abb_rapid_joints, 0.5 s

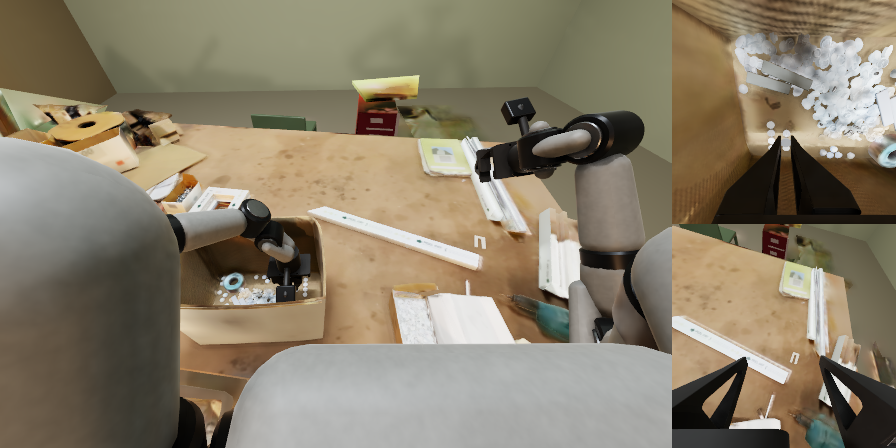R joints -8 30 18 -136 47 89 19, 553 -309 345, 75 -13 -65, 2 -98 21, 89. L joints -44 44 -66 -86 -57 -46 -52, 415 169 57, -8 -2 -100, -6 100 -1, 11. Torso joints 707. Base. Camera 62 58 659, 70 0 -72, 0 -100 0
T_ROB_R: MoveAbsJ [-7.9,29.9,18.2,-136.2,46.6,89.1,19.2], vmax, fine, tool0;
T_ROB_R: g_MoveTo 89.1;
T_ROB_L: MoveAbsJ [-44.2,44.4,-66.2,-86.1,-57.3,-45.9,-51.5], vmax, fine, tool0;
T_ROB_L: g_MoveTo 11.4;
Set_torso [707.3];
Set_base [0.0,0.0,0.0];

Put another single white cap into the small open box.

T_ROB_L: MoveAbsJ [-57.4,53.0,-68.2,-96.3,-39.7,-48.8,-60.6], vmax, fine, tool0;
T_ROB_L: g_MoveTo 5.6;
